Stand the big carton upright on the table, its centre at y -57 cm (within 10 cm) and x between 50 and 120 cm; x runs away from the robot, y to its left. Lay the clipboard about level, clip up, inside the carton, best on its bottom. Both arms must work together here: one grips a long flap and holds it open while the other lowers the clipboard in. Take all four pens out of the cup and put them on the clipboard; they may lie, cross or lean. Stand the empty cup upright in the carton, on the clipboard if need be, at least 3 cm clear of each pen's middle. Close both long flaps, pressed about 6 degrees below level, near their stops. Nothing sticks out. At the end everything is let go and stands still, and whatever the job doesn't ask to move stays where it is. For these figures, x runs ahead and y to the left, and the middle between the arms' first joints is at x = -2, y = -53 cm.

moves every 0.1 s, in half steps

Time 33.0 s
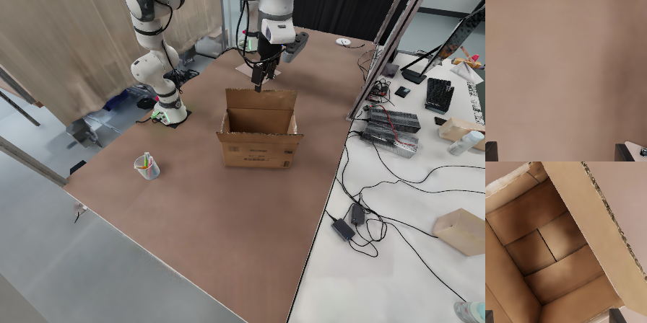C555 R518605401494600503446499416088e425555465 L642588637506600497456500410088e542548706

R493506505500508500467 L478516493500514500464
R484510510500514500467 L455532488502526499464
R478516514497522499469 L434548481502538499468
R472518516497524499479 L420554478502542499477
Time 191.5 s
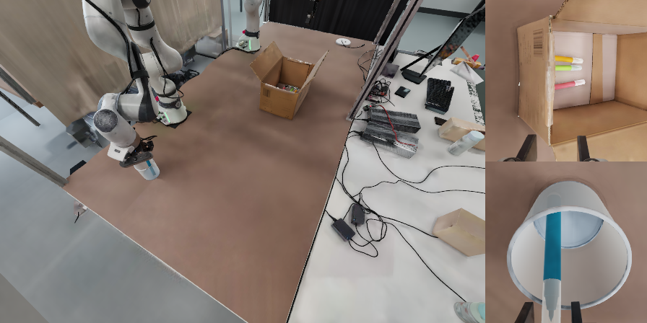C555 R379687392484593534410500457033e394549462 L598620584475585454459448425034e535547704

R499498504502500499467
R500498506502500499467
R499498504500502500470
R499498504500502500480
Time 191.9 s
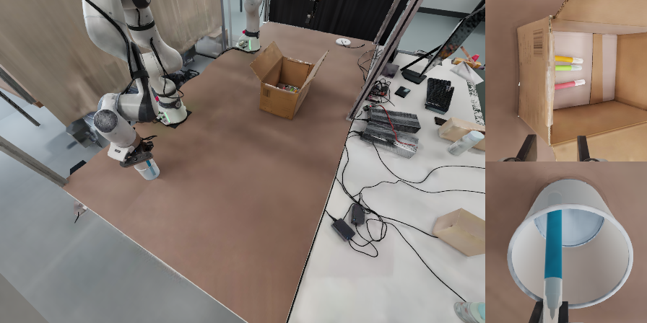C555 R379687392484593534410500457015e394549462 L598620584475585454459448425034e535547704

R501498502500502500485
R501498502500502500485
R499486503500500500485
R497474503
R493456505
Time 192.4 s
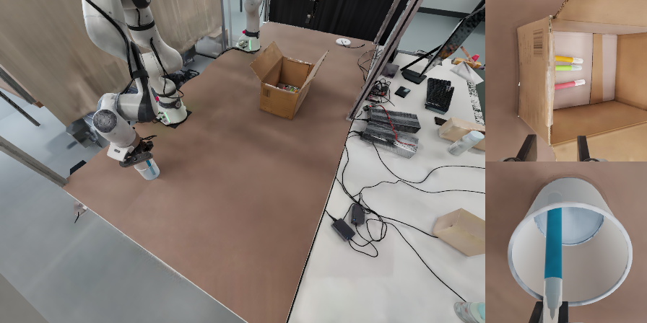C555 R379687392484592535410500457015e394549462 L598620584475585454459448425034e535547704

R490438508
R489424510
R486414514
R484410514
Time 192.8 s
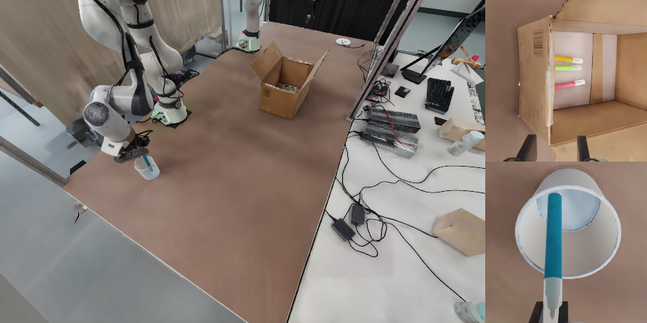C555 R378678393485592536409502458015e391547468 L598620584475585454459448425034e535547704

R482410515
R482412515
R480414516
R480416516
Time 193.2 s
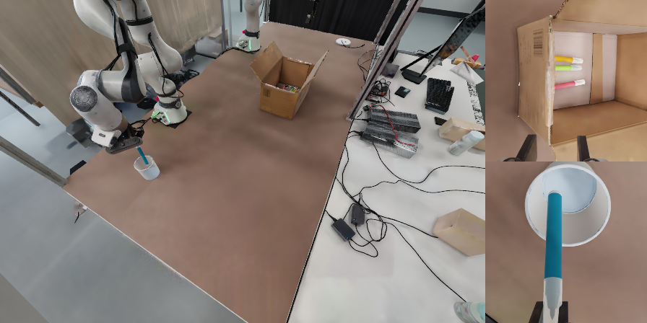C555 R377666395485592536410502457015e387546476 L598620584475585454459448425034e535547704

R478418516495500504490
R481440511496500506490
R484462508496500506490
R487482505496502506490
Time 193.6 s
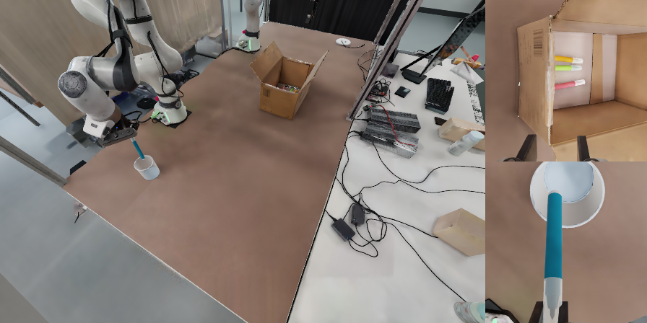C555 R376657396486593535410503457015e384545482 L598620584475585454459448425034e535547704

R487492505498502505490
R487496505498502507490
R488496502498502507490
R491496503498500505490
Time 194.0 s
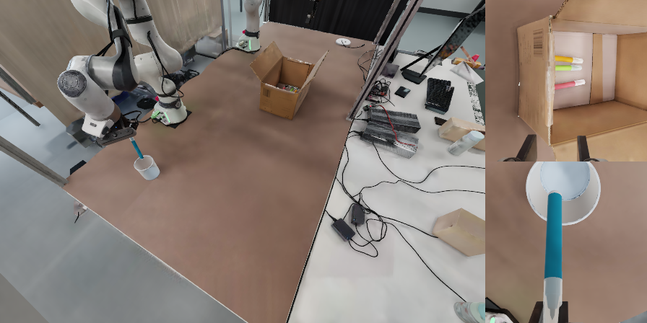C555 R374657396485592535410501457015e384545482 L598620584475585454459448425034e535547704

R494498502
hold
hold
R503500503
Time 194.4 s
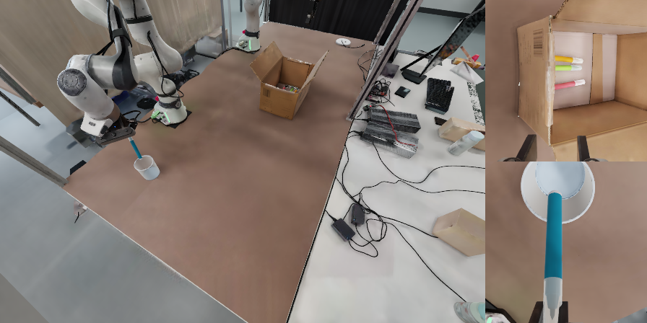C555 R374656396484592534410500457015e384545483 L598620584475585454459448425034e535547704

R504502505
R503502503
hold
hold
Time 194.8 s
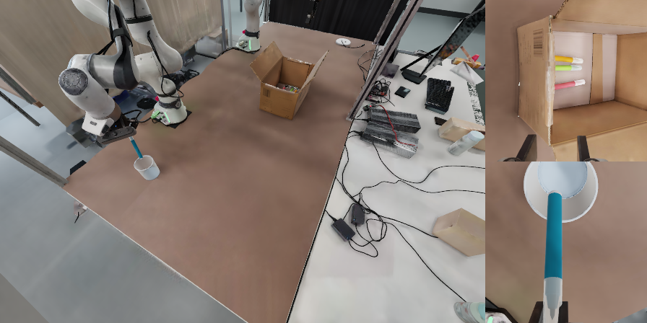C555 R374656397484592534410500457015e384545483 L598620584475585454459448425034e535547704

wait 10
R527500503501492496490
R556498510501484491490
R584496517502476487490
R604494523503470480490
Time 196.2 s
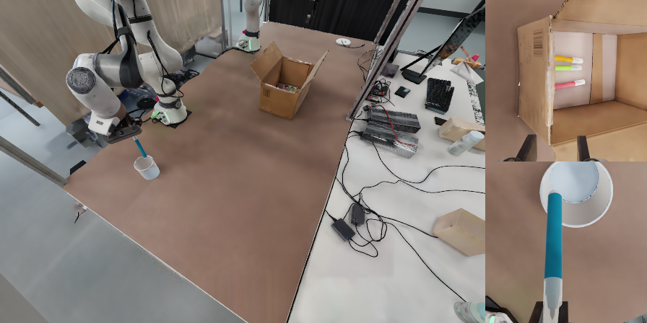C555 R380656397483593533413501451015e384545484 L598620584475585454459448425034e535547704

R611494526505468477490
R610492529505468477490
R607492532505470477490
R607490532506470476490
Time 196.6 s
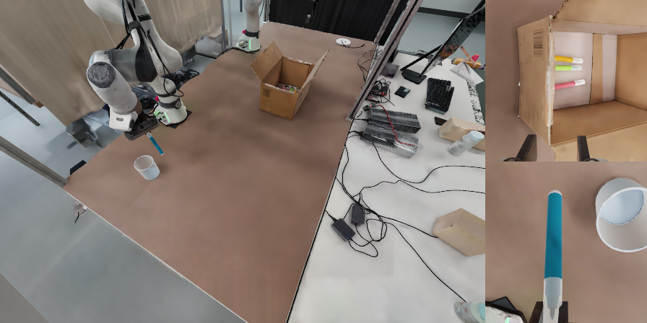C555 R395656399486594532421509439015e384545487 L598620584475585454459448425034e535547704

R608490534506468476490
R607490532506468476490
R606490535507468478490
R606490535507468478490
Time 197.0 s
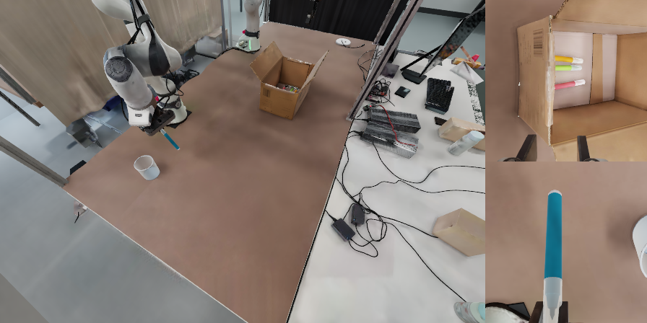C555 R409655402489595531432516428015e383545488 L598620584475585454459448425034e535547704

R605492533507468478490
R605492533507468478490
R607492532507468478490
R606490530507468478490
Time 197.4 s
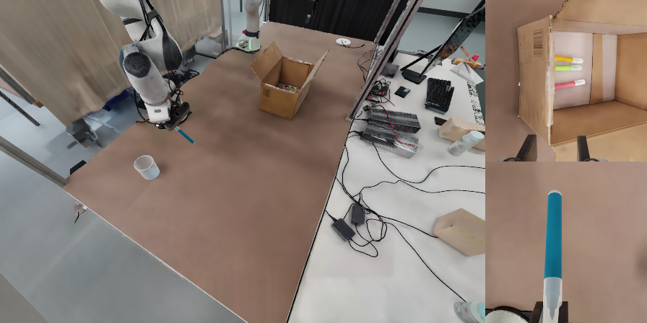C555 R423654407492595531445522419015e384545488 L598620584475585454459448425034e535547704

R607490528506468476490
R608490523506468476490
R609488521507468478490
R609490521507468478490
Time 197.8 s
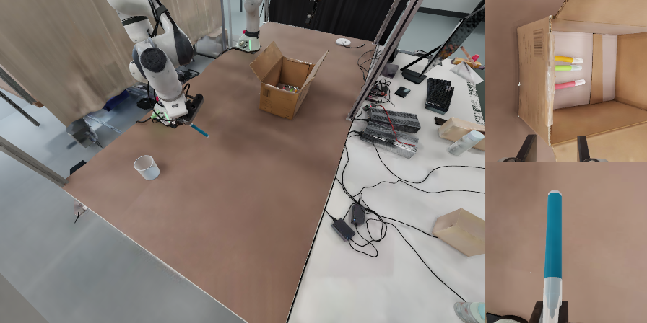C555 R437653411496595532460528412015e384545487 L598620584475585454459448425034e535547704

R611492520507468478490
R612494522507468478490
R610496523506466481490
R611496524506466481490
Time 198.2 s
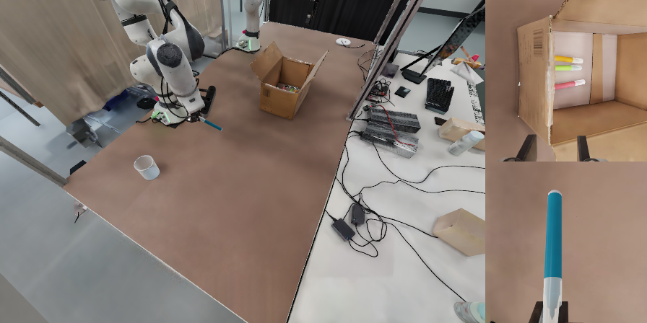C555 R451652415500595532477531408015e386545485 L598620584475585454459448425034e535547704

R611496526506466481490
R612496528506466481490
R611496531506466481490
R609496533505466479490
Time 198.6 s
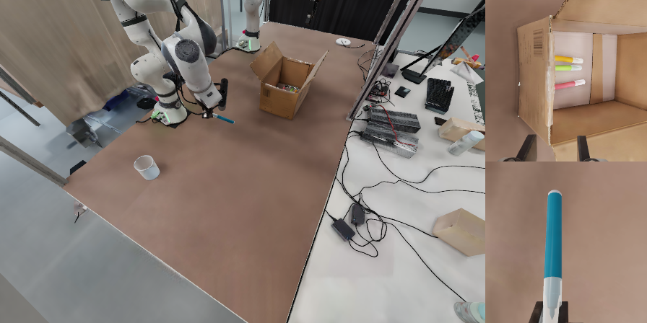C555 R465651420502594533494533406015e390545483 L598620584475585454459448425034e535547704

R608496536507466478490
R609496538507466478490
R608496540505466479490
R608498540505466479490
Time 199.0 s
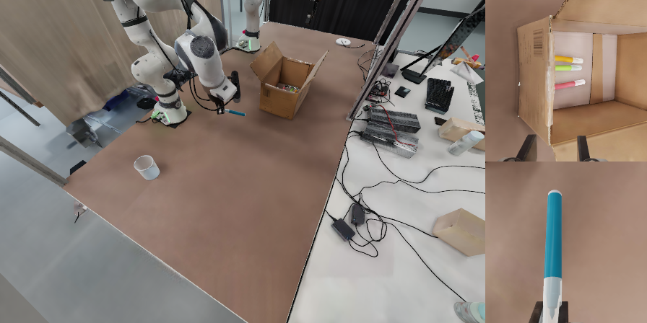C555 R478650426506594534512533406015e393545482 L598620584475585454459448425034e535547704

R605498545504466482490
R604498548504466482490
R604498552503466480490
R604500554505466479490
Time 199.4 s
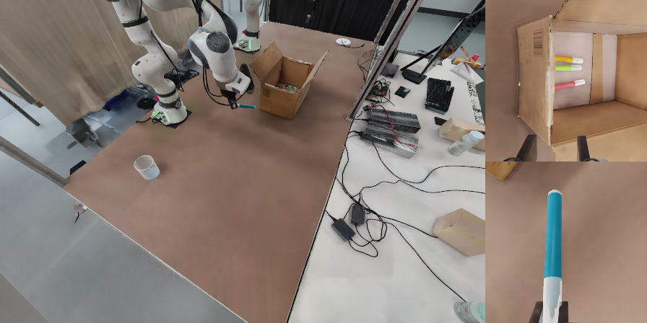C555 R490650434508594534529531409015e397545481 L598620584475585454459448425034e535547704

R601500557505466479490
R600500560503466480490
R597500563503466480490
R596500566503468480490
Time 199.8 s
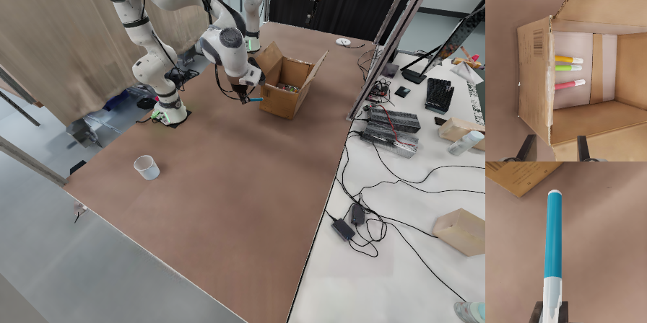C555 R502649442511593535545527415015e400545481 L598620584475585454459448425034e535547704

R594500568503468480490
R592502569503468480490
R591502572501468478490
R590502574501468478490
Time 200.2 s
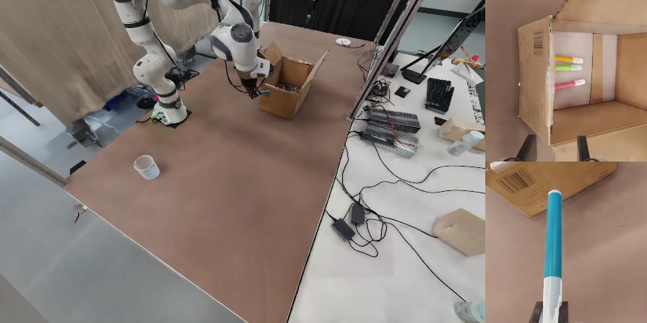C555 R513649452514592536559521422015e404546481 L598620584475585454459448425034e535547704

R589502577502468480490
R588502579503468480490
R587502577503468480490
R587504577503468480490
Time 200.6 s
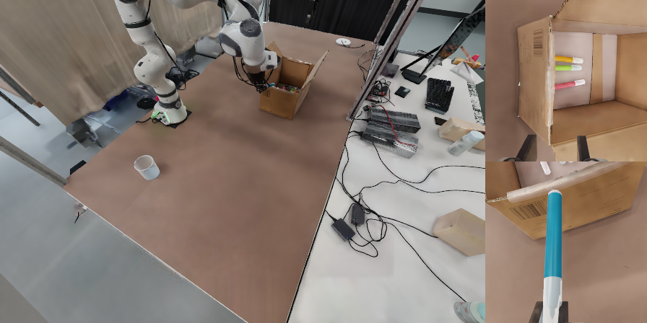C555 R523649463517591537571514431015e407546481 L598620584475585454459448425034e535547704

R588504579502470482490
R586504582502472482490
R587504584503474484490
R585504584503474484490
